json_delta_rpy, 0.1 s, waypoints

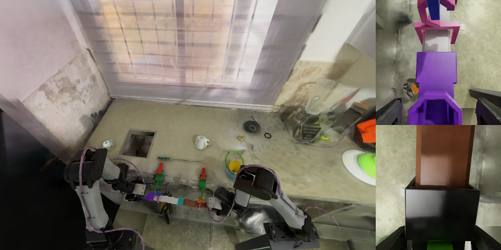R 153 -113 -166, 11 35 -93, 99 -11 7, 50. L 222 303 -85, -8 -58 -81, -98 17 -2, 57. Camera -79 64 875, 64 -3 -77, -4 -100 0

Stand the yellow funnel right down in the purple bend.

{"right": {"position": {"x": -5.7, "y": -11.1, "z": -3.6}, "rotation": {"roll": -2.3, "pitch": 1.3, "yaw": -0.9}, "grip": 0.57}, "left": {"position": {"x": 1.1, "y": 2.0, "z": -2.2}, "rotation": {"roll": 0.9, "pitch": -0.8, "yaw": 0.4}}}
